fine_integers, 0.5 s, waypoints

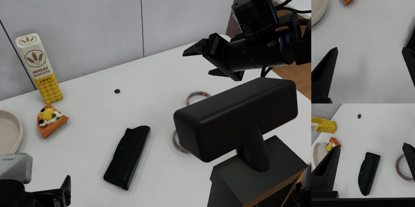R 310 -184 224, 75 22 -62, -33 -69 -65, 84. L 241 207 129, 80 -24 -55, -32 -95 -5, 88. Camera -25 105 565, 60 -31 -74, -46 -89 0
31034,-18400,22394,-23001,8231,-9618,8431,24057,20657,12903,26362,-4672,14306,8791

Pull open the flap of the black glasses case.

33302,-3987,11863,-24604,10421,-6228,8410,24147,11374,8443,26620,-7496,12666,8781
